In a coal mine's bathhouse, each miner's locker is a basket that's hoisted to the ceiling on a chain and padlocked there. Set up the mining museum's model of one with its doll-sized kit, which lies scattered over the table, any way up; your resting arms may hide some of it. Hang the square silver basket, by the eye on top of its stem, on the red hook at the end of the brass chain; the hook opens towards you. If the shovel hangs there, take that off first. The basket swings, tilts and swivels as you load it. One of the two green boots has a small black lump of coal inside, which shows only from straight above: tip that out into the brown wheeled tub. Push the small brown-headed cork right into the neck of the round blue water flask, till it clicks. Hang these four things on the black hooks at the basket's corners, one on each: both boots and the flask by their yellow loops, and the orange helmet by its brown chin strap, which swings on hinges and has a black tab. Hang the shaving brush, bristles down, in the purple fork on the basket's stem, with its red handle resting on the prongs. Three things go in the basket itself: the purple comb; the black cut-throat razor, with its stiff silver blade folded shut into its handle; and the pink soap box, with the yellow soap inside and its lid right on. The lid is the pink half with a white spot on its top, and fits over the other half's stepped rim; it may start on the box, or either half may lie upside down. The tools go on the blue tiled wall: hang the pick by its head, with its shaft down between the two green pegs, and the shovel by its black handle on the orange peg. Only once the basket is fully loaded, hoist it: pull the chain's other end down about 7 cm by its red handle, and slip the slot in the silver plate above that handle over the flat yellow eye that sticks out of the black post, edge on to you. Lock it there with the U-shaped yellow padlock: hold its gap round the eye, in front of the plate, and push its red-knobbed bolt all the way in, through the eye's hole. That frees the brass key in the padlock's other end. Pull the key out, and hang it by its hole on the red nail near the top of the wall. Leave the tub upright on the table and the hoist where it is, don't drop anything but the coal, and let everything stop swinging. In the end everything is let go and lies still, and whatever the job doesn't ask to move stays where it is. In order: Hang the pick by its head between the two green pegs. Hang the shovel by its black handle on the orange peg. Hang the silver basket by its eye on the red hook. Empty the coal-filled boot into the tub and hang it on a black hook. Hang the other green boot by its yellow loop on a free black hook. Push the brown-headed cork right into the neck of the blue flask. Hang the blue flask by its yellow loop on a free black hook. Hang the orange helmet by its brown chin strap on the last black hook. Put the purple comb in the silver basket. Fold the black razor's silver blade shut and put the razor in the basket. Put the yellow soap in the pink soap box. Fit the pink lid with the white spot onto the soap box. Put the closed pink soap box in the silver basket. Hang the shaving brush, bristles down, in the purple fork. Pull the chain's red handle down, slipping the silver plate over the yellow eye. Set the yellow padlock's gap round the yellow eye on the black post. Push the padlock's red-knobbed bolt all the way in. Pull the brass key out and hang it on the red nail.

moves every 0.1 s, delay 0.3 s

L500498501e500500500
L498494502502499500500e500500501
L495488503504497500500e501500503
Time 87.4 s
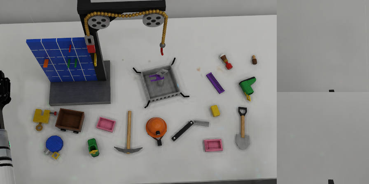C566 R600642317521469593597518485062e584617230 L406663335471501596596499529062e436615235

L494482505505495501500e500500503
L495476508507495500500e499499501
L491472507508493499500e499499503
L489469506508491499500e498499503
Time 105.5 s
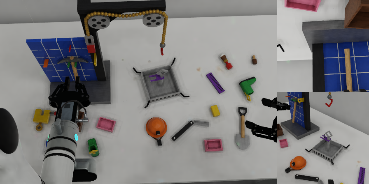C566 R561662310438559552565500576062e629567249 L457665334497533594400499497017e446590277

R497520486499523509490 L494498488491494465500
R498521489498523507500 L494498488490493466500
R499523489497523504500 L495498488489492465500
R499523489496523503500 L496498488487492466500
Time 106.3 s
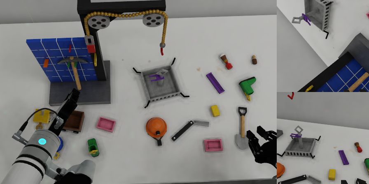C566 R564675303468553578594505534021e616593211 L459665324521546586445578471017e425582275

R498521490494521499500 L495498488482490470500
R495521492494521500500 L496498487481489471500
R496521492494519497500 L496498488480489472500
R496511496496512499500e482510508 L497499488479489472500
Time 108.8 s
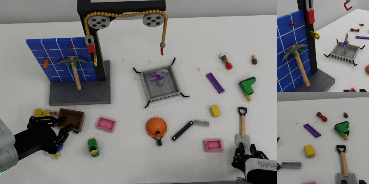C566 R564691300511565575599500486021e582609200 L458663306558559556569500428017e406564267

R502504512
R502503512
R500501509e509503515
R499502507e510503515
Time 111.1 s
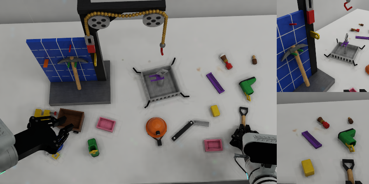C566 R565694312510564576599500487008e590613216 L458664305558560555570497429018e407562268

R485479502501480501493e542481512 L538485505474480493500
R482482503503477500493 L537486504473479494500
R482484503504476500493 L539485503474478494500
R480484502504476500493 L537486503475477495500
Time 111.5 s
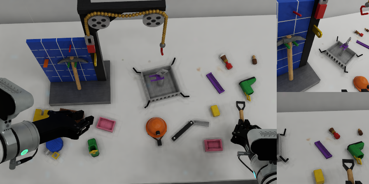C566 R560683313495564577600502505008e601608217 L472659309555571544582463456023e416550276

R481484503506476500493 L538487501475476496500
R480484503507476500493 L539487501476475497500
R480485502507476500493e505494497 L541487500477475498500
R479484502508477500493e487508484 L540486501478475499500
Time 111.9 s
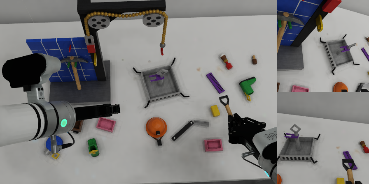C566 R552677314472560575594503533008e611602221 L484655311550579535585448497023e426539281

R479486500509478501493 L541486501479474499500
R475488497508478502493 L542487502479473500500
R472485499508479505493e485515512 L543489502480472501500
R474482502510479505493 L545489502482472501500
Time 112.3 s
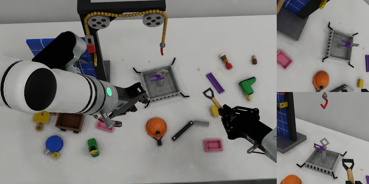C566 R544670316448551568578496563008e612601220 L499650312541588525574452547023e446529283

R475481503511480506493 L540492499485477501500
R475481502512481506493 L534494498488482502500
R476482503513482506493 L518498497493491502500
R476482502513482506493 L508500497
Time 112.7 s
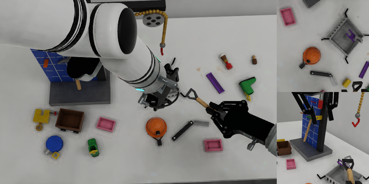C566 R535664315427540555556489582008e604608224 L515645315533593516545470584023e468524279

R485488502507489504493 L499501498
R493494501501496502493
hold
hold
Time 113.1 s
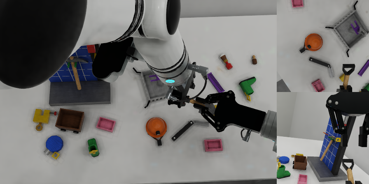C566 R527658316412525541536478591008e601610236 L521644315530595512535477591023e478525276

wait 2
L499512503
L498521506
L498519503
L499516502
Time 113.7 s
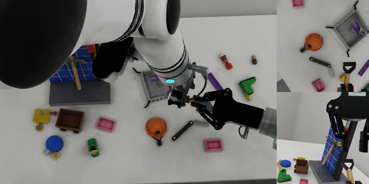C566 R526657316411524539534478591008e601610239 L521645315530595512535477591023e478526276

L501515504
L500515503
L500512502499500500500
L500510501
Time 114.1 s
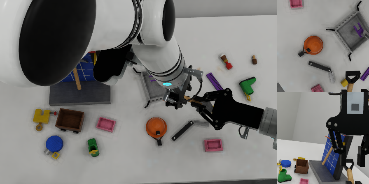C566 R526657316411524539534478591008e601610239 L521651317530595512535477591023e479531279

L502509501
L502509500
L502508500
L501506499
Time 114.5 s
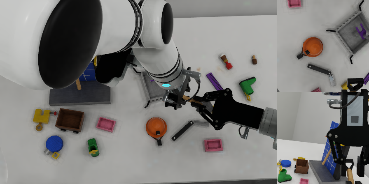C566 R526657316411524539534478591008e601610239 L521656318530595511534478591023e479536280

L501503500
hold
L500502501500500500476
L501503500500501500476
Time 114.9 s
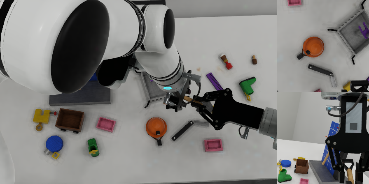C566 R526657316411524539534478591008e601610239 L522658318530595511535478591023e480538281

L501503499500501500487
L500501500500500500492
L500501500500500500492
L500501500500500500492
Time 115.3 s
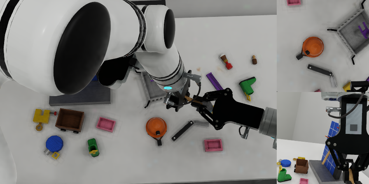C566 R526657316411525539534478591008e601610239 L522659318530595511535478591009e480539281

hold
hold
R500500500500500500514
R500500500500500500511
R500500500500500500508
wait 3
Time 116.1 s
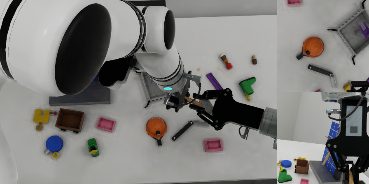C566 R526657316411524539534478591018e601610239 L522659318530595511535479591008e480539281

R507499497
R514497493
R518496492
R517496494
R513496495
R510498496
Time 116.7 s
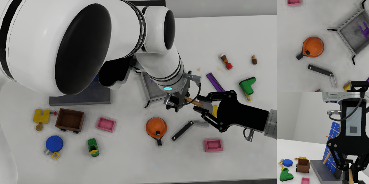C566 R530656314411525539534478591018e603609237 L522659318530595511535478591008e480539281

R508498497
R508498497
R508498497
R508498498
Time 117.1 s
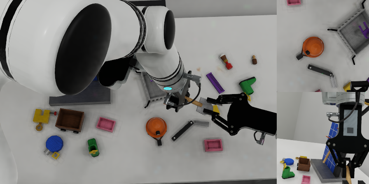C566 R533655312411525539534478591018e605608236 L522659318530595511535478591008e480539281

R508498498
R507498498
R504499499
R502499500
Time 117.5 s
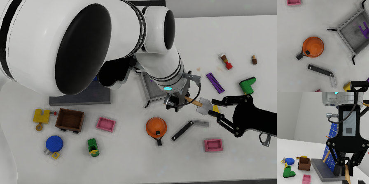C566 R535655311411525539534478591018e606608235 L522659318530595511535478591008e480539281

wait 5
R512504499495504498500 L487501503505505502492
R524508498490508495500 L475502506509509504492
R535514496486512491500 L460504508513513506492
R539514494485513490500 L452504511516516508492
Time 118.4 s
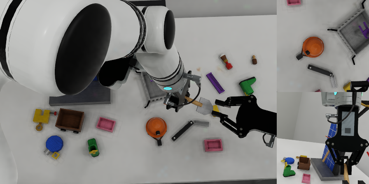C566 R537654311412525540535479591018e607606233 L521659318530595512536477590008e479539281

R541515494485514490500 L446505512517516510492
R541515495486515490500 L445505513517517511492
R537513495488514491500 L444506512516517512492
R534512495489512492500 L444506512516517513492
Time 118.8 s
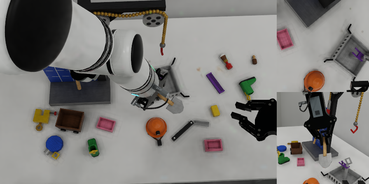C566 R552659310425545548551495586018e615599224 L502661323523593527561465571008e472535283

R519507497494506495500 L445506511516517514492
R507503499 L445506510515516515492
R500502499 L446507509514516516492
R500502499 L446508509513516517492
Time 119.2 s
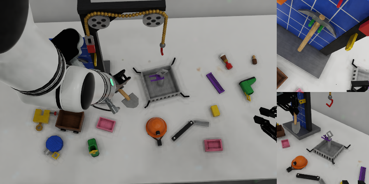C566 R565663309438559552565500576018e620592219 L479663328513588545583466543008e466537285

L448508508512515517492
L449508507512514517492
L459508504509512515492e497531502
L468507503506509512492e499527501
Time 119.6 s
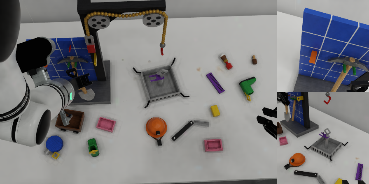C566 R565663309438559552564500576018e621591219 L458664333505581558596480520008e462545287

L487505502503505506492
L497503499
L502501499
hold
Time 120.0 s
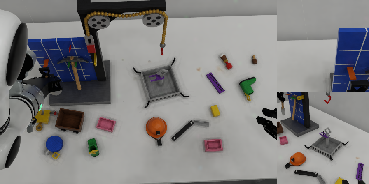C566 R565663309438559552564500577018e621591219 L442666335498574567600499504008e461555288

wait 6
L500502502
L500503505500499501492
L500504507
L501503506
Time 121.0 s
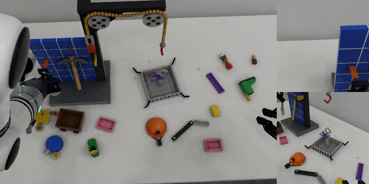C566 R565663309438559552564500577018e621591219 L442666335498574567600499503008e461556288

L500501503
hold
hold
hold
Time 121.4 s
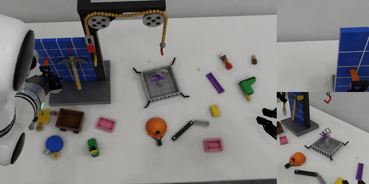C566 R565663309438559552564500577018e621591219 L442667337497574567600500504008e461557288

L499502502500499500492
L498502504500498499492
L499503506
L499502507
L500501505
L500501505
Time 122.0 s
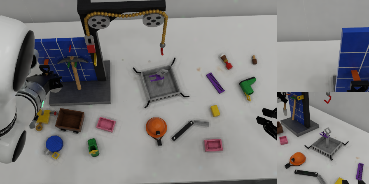C566 R565663309438559552564500577018e621591219 L442668338497574567600500505008e461557288

L500502506
L500501505
L500502504506500500492
L500502504511500500492
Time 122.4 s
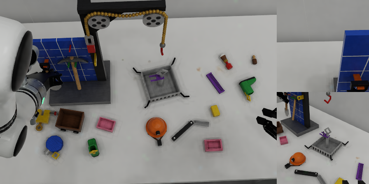C566 R565663309438559552564500577018e621591219 L442669340496574567600500506008e461558288

L500504500507500500492
L500503498
hold
hold
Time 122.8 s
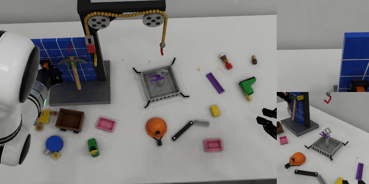C566 R565663309438559552564500577018e621591219 L442669343496568573600499506008e461563288

hold
L499501500500500501514
L499501500500500501509
L500500500499500500506
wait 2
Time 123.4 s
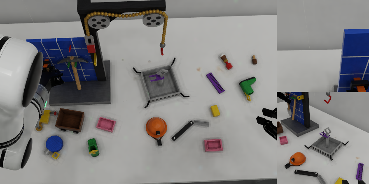C566 R565663309438559552564500577018e621591219 L442669342496567574600500506013e461564287

hold
L500493491
L500485483
L501481480
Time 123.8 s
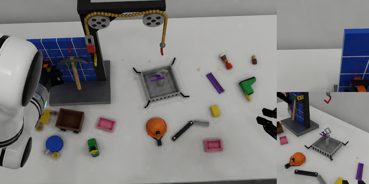C566 R565663309438559552564500577018e621591219 L442669342496568574600500506017e461564287

L502479481
L501487489
L501495497
hold
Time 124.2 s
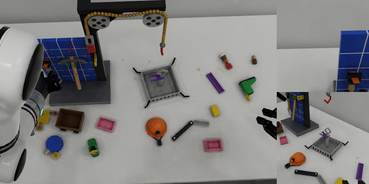C566 R565663309438559552564500577018e621591219 L442664336496568573600500506017e462561288

hold
hold
hold
hold
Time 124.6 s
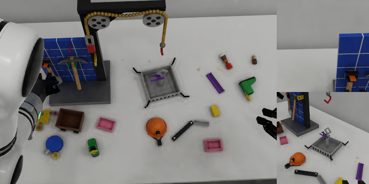C566 R565663309438559552564500577018e621591219 L442662334496568574600500506017e463559288

hold
hold
hold
hold
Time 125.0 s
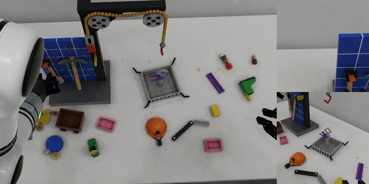C566 R565663309438559552564500577018e621591219 L442661334496568574600500506017e463559288

hold
hold
hold
hold
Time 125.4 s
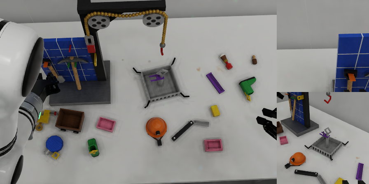C566 R565663309438559552564500577018e621591219 L442661334496568574600500506017e463559288

hold
hold
hold
hold
